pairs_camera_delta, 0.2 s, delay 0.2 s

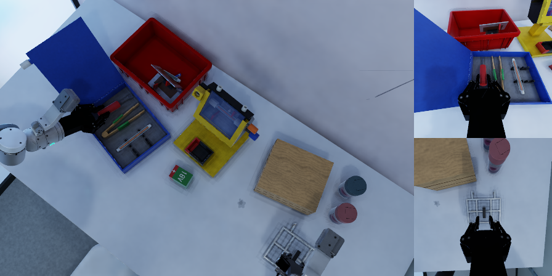R 212 300 907, 21 -1 98, 81 56 -17, 29. L -292 -74 1059, 64 -37 68, 65 73 -21, 20. Camera 1030, 0 -29 -96

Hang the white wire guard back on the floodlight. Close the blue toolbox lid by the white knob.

R: position x=+1 y=+1 z=-1 rotation rx=+0.0 ry=+0.0 rz=+0.2 grip=+1 | L: position x=+0 y=+3 z=+2 rotation rx=-0.3 ry=+0.1 rz=+0.2 grip=-20
